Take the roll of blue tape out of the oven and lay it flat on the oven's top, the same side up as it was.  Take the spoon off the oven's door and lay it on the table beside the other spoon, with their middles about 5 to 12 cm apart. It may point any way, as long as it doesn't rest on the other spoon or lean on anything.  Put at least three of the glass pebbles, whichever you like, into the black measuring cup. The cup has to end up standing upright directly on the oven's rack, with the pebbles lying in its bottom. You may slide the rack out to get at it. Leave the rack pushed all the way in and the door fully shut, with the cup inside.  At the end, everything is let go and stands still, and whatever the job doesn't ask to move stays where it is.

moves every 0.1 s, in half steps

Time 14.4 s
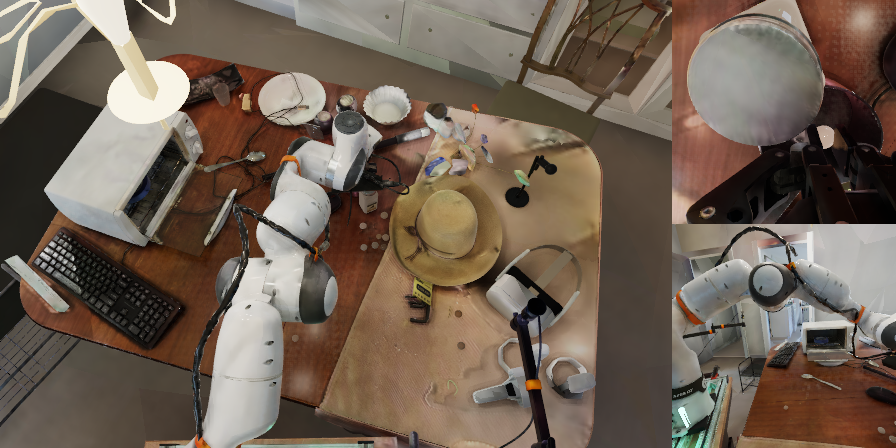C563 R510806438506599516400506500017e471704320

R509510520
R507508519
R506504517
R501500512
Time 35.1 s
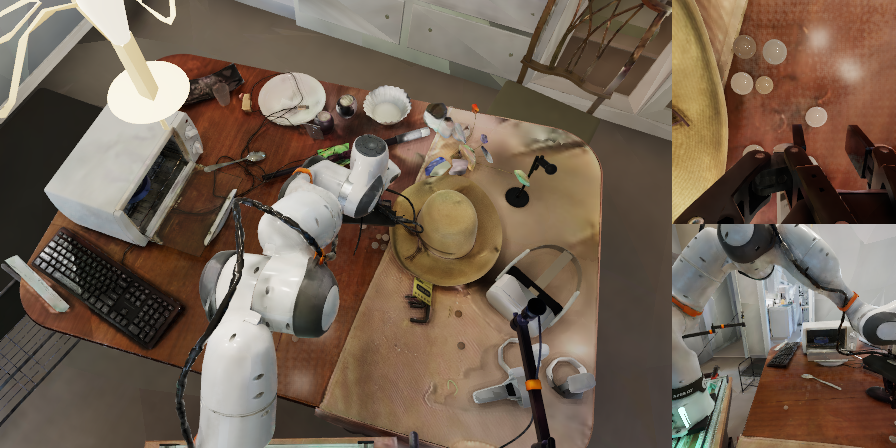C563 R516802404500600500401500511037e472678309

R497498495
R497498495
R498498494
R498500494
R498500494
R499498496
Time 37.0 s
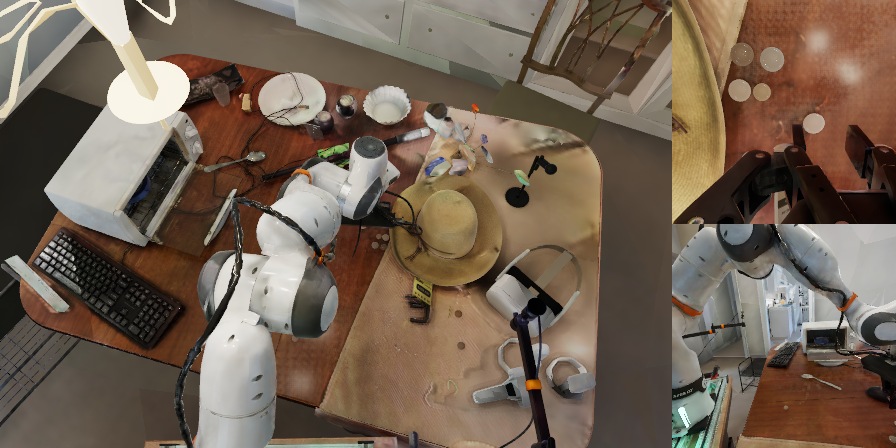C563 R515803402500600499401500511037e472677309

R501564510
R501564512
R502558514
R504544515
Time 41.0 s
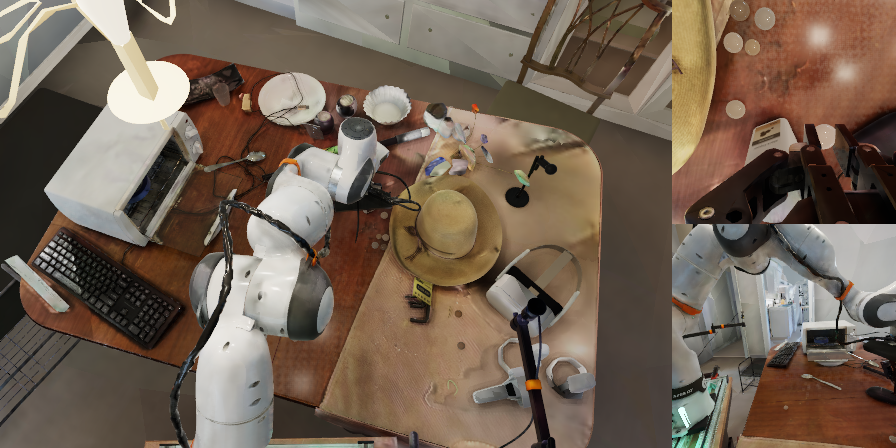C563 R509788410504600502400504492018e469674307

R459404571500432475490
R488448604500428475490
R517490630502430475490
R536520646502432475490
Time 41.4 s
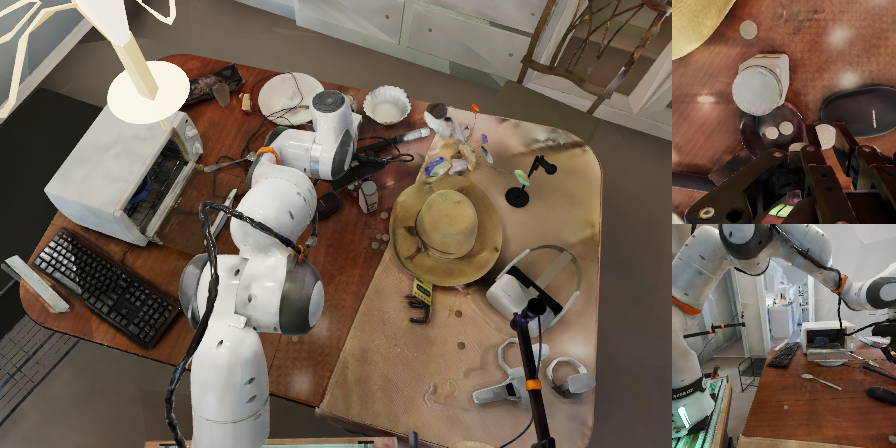C563 R504780423513599506411514457018e466676309

R541556617501452481490
R541576584501472487490
R538584552502488491490
R534580535502494493490
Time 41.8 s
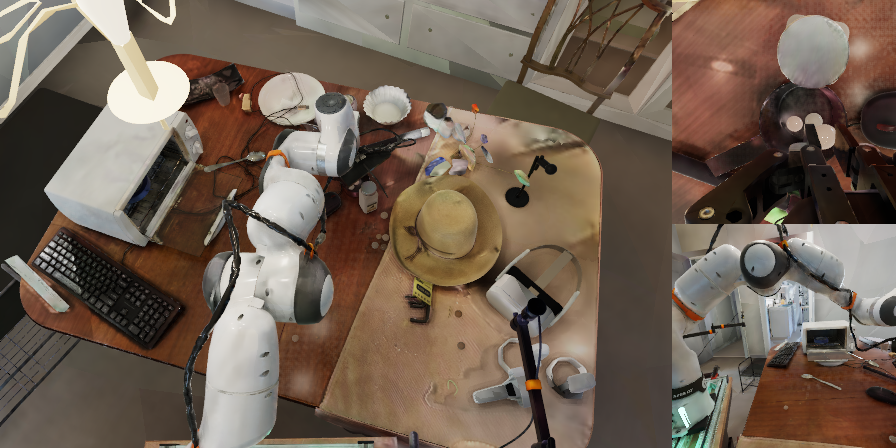C563 R509794432516598507419517444018e469692317

R526562528505498495490
R518548528507498494490
R513536528507498496490
R509530527507498496490
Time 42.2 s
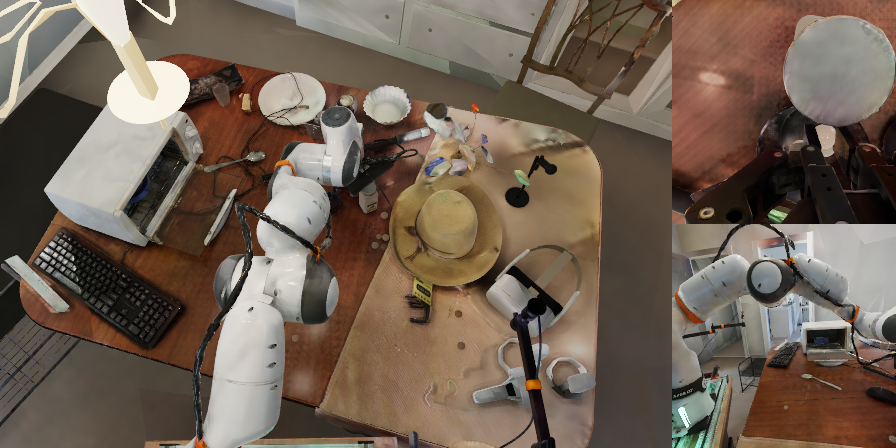C563 R512805433517598507419517444018e471701319

R507516525507498496490
R506508523507498496490
R504494522505498497490
R504486522505498497490
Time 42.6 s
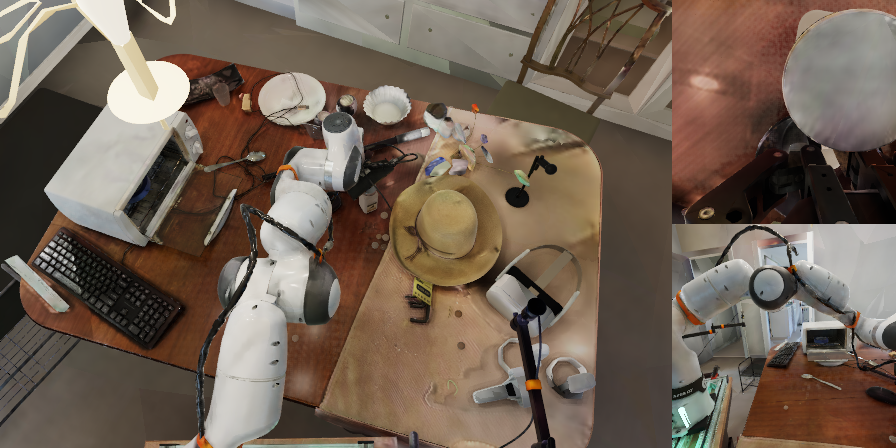C563 R512810433517598507419518444018e472705320

R503480520505498497490
R503478518505498497490
R500478516505498497490
R500480516505498497490
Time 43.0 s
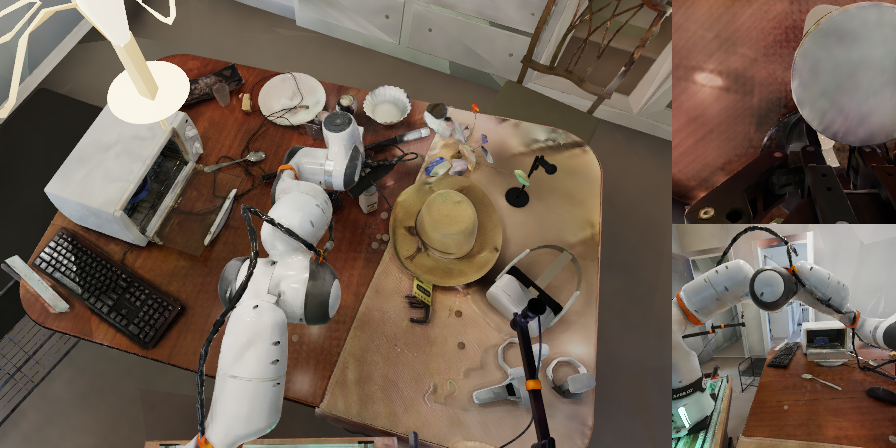C563 R513809434517598508420519444018e472705320

R500482515
R500488508
R501492502
R499496498
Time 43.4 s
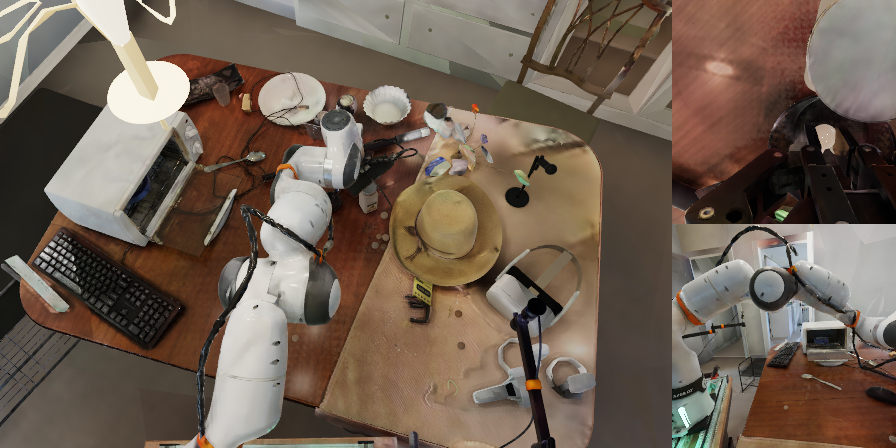C563 R513808436518598510421521443018e472705320

R499496496
R499498496
R499498496
R499498496
R499498496
R499498496
R498498494
R498500494
R498500494
hold
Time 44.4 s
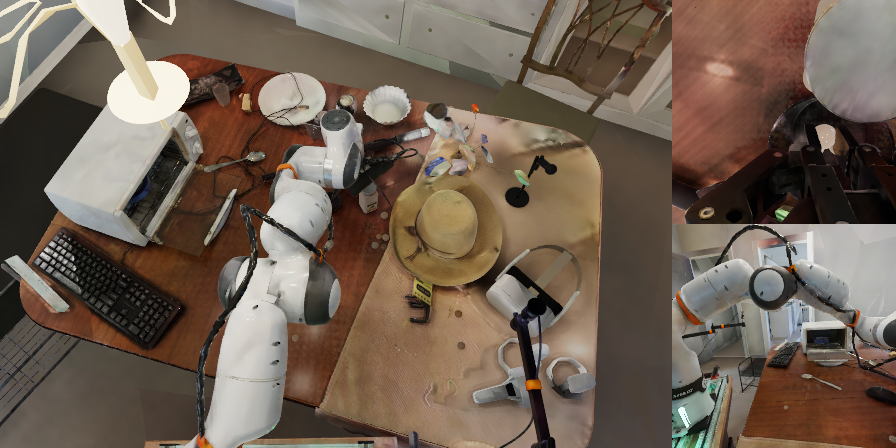C563 R513807436518598510420521443018e472705320

hold
hold
hold
hold
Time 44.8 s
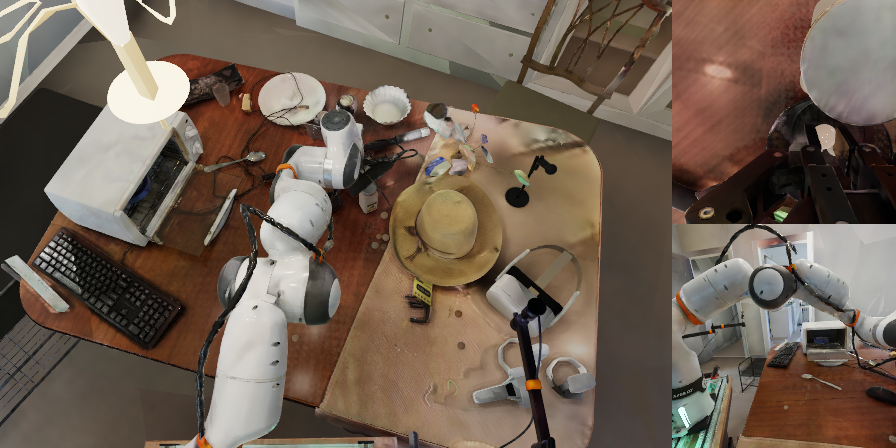C563 R513807436518598510420520443018e472704320

hold
R501500502499500498514
R501500502499500498507
R501500502500500500507
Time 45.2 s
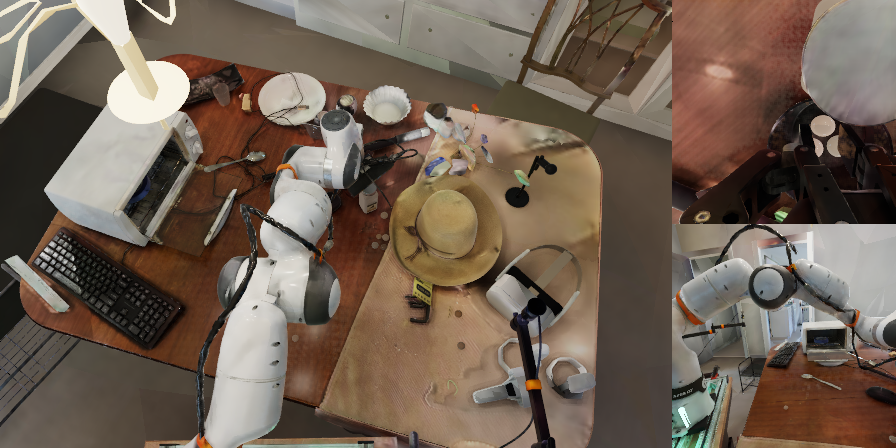C563 R513807436518598510420521444026e472704320

hold
hold
hold
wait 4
R497478503
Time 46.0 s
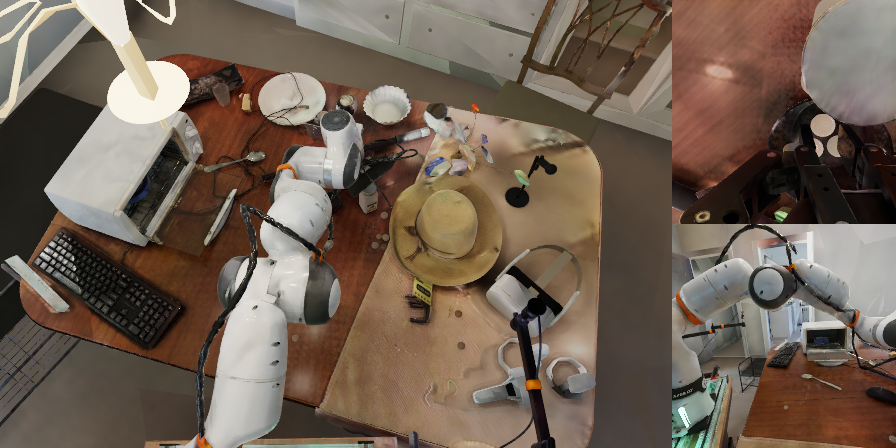C563 R513807436518598510420521444025e472704319

R494454502
R481416499
R469388492
R430378477
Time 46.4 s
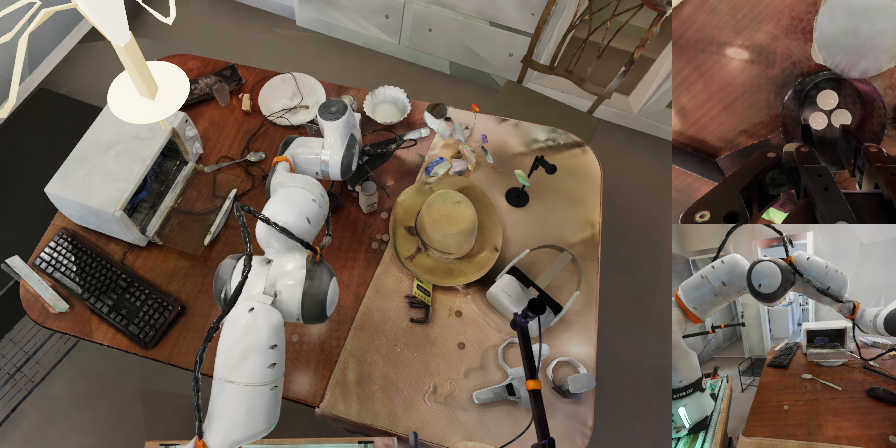C563 R510796438518598512420522444025e470698318

R395378463495498503500
R355410453500488516500
R333440447508478529500
R324468443513472540500
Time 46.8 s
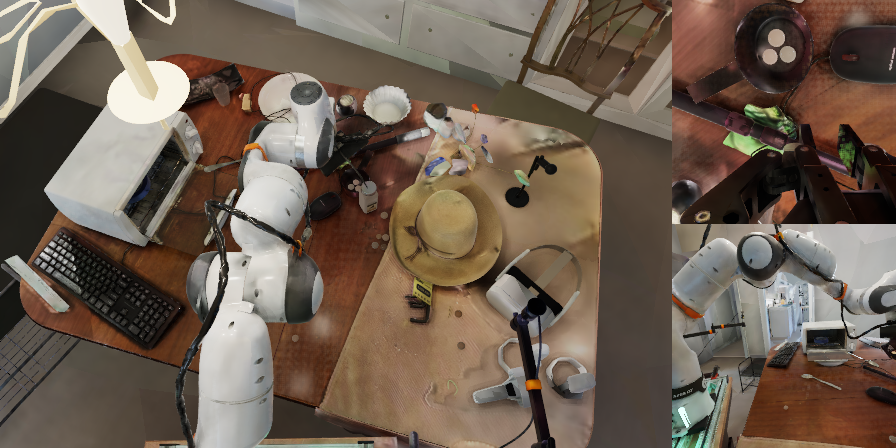C563 R489781438509598516422517440025e465684314

R326484442516466543500
R330490441518462545494
R331488445520462544494
R334486448522462544494
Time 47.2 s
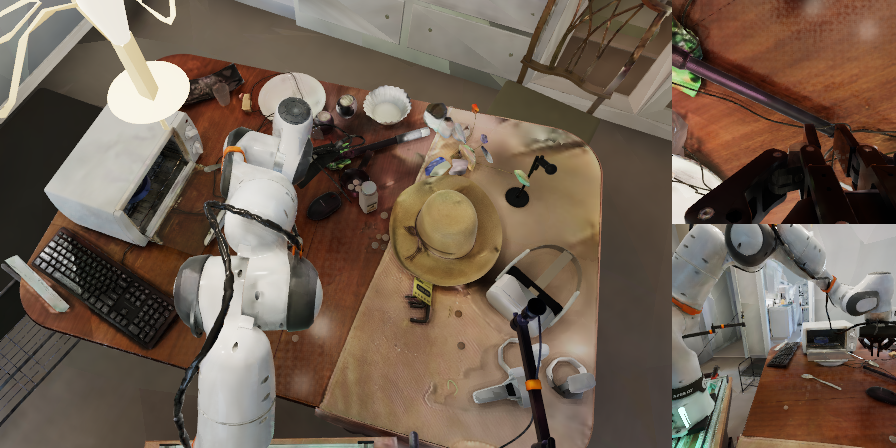C563 R460780433482595525431506428019e465673308

R335482452523464541500
R337482456523464541500
R339482460523464541500
R340484463523464541500
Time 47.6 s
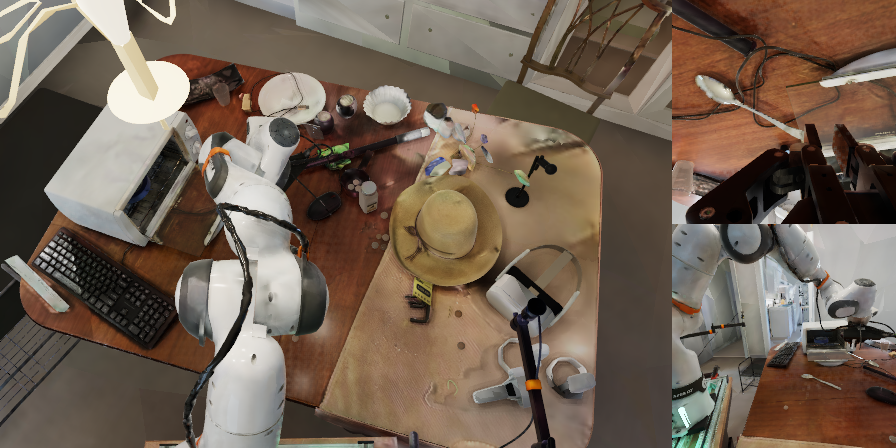C563 R431777428456585528444499417018e468670305

R343486469525466541500
R353490476525468539495
R364496484524472537495
R401502495520478530500
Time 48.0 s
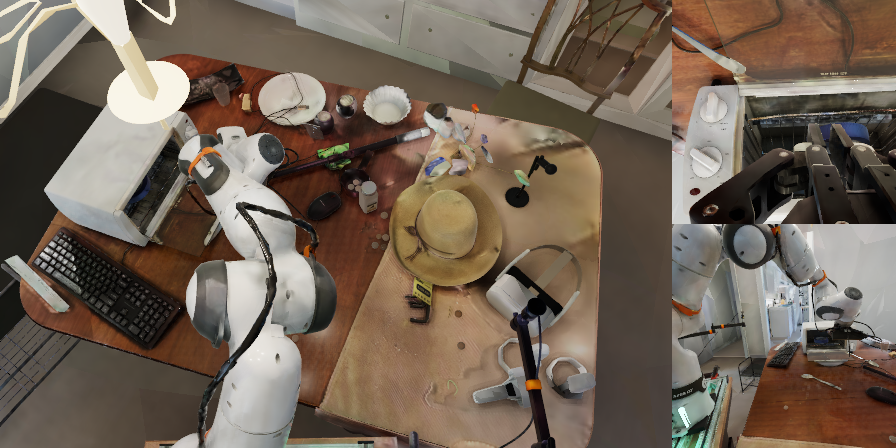C563 R405774422436572527459498409013e472672305

R432504501517486525500
R471506510512492515500
R495504514509496510500
R508502516508500506500
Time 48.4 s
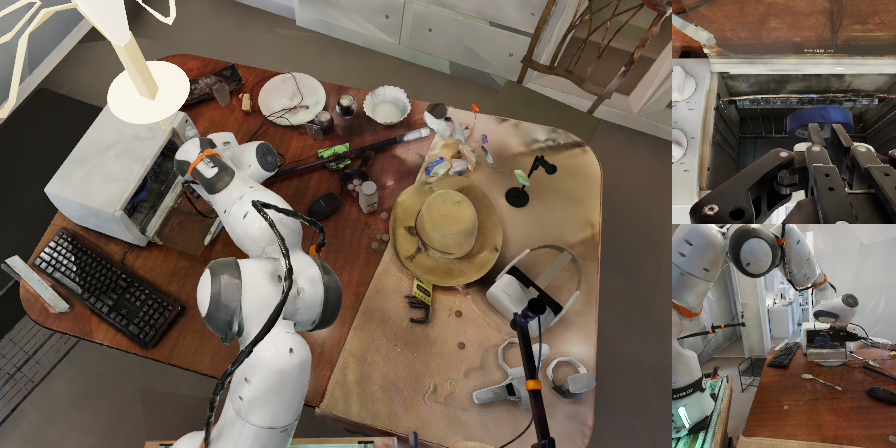C563 R398775421430567525465498407013e474675307

R511498518505500505500
R511498518505502505500
R509500518505502505500
R508502514
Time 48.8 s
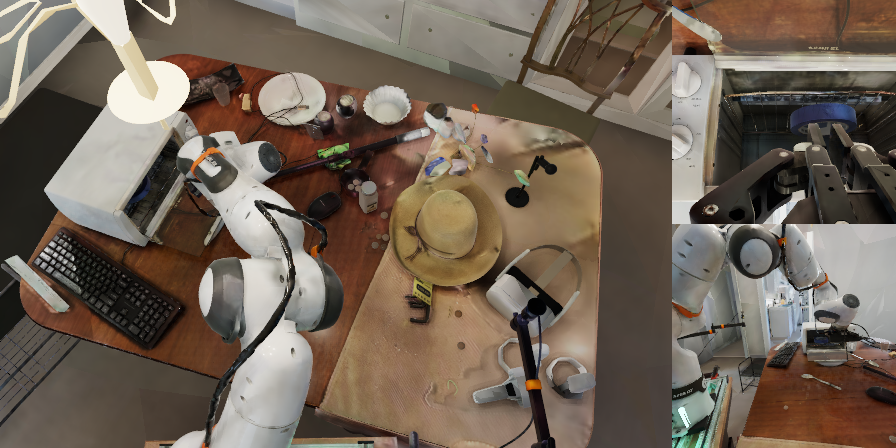C563 R399774422429565527464499407013e474675307

R505504511
R502504506
hold
hold
